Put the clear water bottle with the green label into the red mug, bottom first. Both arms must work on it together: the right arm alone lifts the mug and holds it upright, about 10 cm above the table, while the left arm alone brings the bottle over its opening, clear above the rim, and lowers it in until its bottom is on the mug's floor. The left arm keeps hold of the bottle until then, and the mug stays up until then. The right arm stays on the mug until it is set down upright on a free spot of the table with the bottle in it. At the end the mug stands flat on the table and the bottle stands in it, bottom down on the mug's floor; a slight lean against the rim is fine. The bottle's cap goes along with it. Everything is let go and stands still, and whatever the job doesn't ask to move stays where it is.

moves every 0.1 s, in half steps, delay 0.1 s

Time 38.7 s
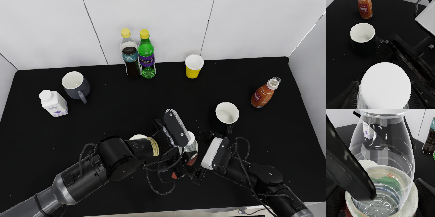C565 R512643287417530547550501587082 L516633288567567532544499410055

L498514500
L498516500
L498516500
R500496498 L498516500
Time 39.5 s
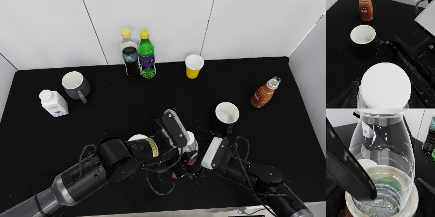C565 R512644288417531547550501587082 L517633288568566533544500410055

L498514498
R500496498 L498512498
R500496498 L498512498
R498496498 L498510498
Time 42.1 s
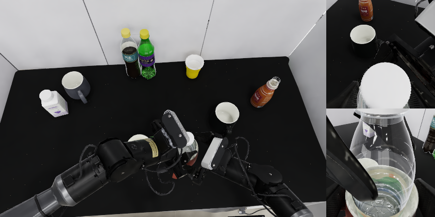C565 R512644287417531547550501587082 L517633288568565533544499410055

L500502500500500500514
R502506504 L504488504
R504510506 L506480506502498492500
R502510504 L506480506502496492500
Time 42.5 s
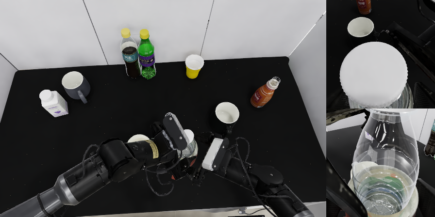C565 R511642287416529546549502587082 L516637287566568531543500410070

R502518504 L498472502502498492500
R502524504 L492466500502498494500
R504546504 L480454493
R502564502 L471446486
R500580498 L461438480
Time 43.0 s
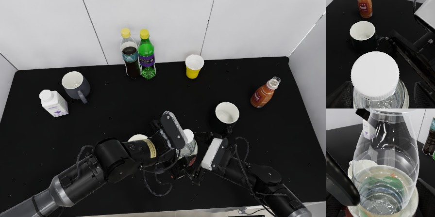C565 R512646288417530547550501587082 L515633287567567532543500410070

R498584494502498498490 L455436478
R496576494 L455436478
R496566492504496500490 L455438480
R494546492504494502490 L463450482
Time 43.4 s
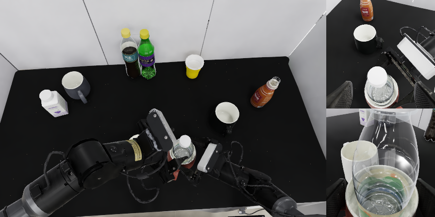C565 R512658288419532548551501586082 L509624284567566533543500410070

R495532490504494502490 L469458484
R493520486504494504490 L481474489
R493514486504494504490 L486484495
R493512486502494504490 L492490498
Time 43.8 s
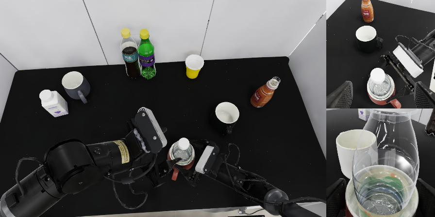C565 R513666289419533549552500586082 L504618282567566533543500410070

R493510484502494504490 L494492498
R493510482502494504490 L496490498
R495508482502492504490 L496490498
R495508482500492504490 L496492498
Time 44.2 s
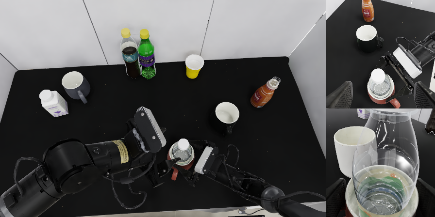C565 R512668289419533549552499586082 L504618282567566533544500410070

R493506482500492504490 L496496498
R495504482502494504490
R495502482502494504490
R495502482500494504519
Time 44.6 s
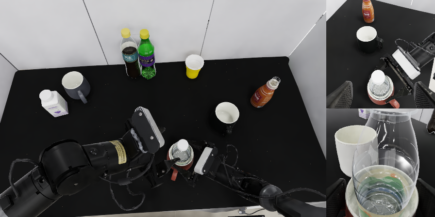C565 R512668289419532549551499586082 L504616282568566533544500410070

R495502482500494504519
R495504482498494502515
R503522482494496494500
R505530484492498492500
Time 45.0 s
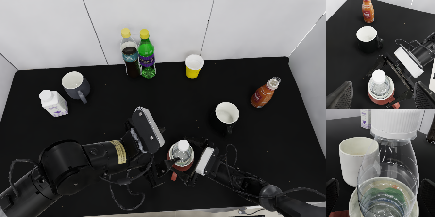C565 R511664289416525549550499587100 L504616282568566533544500410070

R505528486492498492500
R505524490494498492500
R511512491496498494500
R515502489
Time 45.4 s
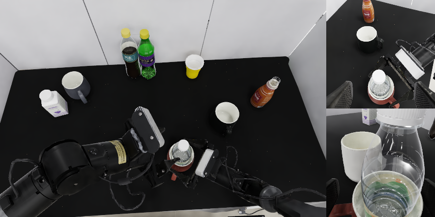C565 R511666287417528548550499587100 L503616282568566533544500410070

R527486485
R533474484
R541466478
R541466476
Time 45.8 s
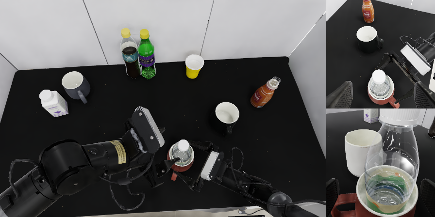C565 R515665285417529547549498587100 L503616282568566533544500410070

R537472478
R523484485
R519484487
R517480489
